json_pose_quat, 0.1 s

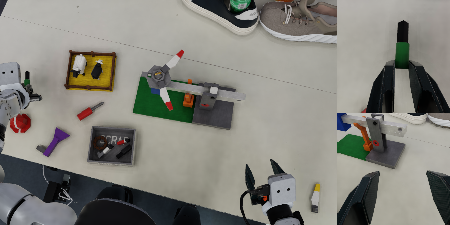R 247 -226 151, 83 43 -36, 46 -89 -1, 54. L 305 406 41, 53 25 -81, 42 -91 0, 15. Camera 79 -60 947, 28 8 -96, 27 -96 0
{"right": {"position": [0.247, -0.226, 0.151], "rotation": [0.138, -0.803, -0.190, -0.548], "gripper": 0.054}, "left": {"position": [0.305, 0.406, 0.041], "rotation": [0.067, -0.929, -0.206, -0.301], "gripper": 0.015}}

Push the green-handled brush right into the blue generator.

{"left": {"position": [0.308, 0.399, 0.046], "rotation": [0.070, -0.930, -0.178, -0.312], "gripper": 0.000}}
